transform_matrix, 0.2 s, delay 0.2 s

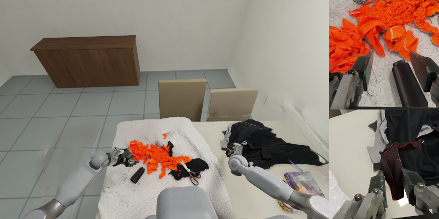R 534 -428 143, 68 -26 -69, -33 -94 3, 24. L 476 250 159, 38 -55 -74, -82 -57 0, 49. Camera -57 47 1202, 69 0 -72, -3 -100 -2
right matrix: 0.657 -0.330 0.678 0.534 -0.207 -0.943 -0.259 -0.428 0.725 0.030 -0.688 0.143; gripper: 0.024
left matrix: 0.421 -0.821 0.385 0.476 -0.612 -0.570 -0.548 0.250 0.670 -0.005 -0.743 0.159; gripper: 0.049

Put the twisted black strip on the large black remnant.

right matrix: 0.625 -0.407 0.666 0.540 -0.255 -0.913 -0.318 -0.502 0.737 0.029 -0.675 0.143; gripper: 0.000
left matrix: 0.421 -0.821 0.385 0.476 -0.612 -0.571 -0.547 0.250 0.669 -0.005 -0.743 0.159; gripper: 0.050
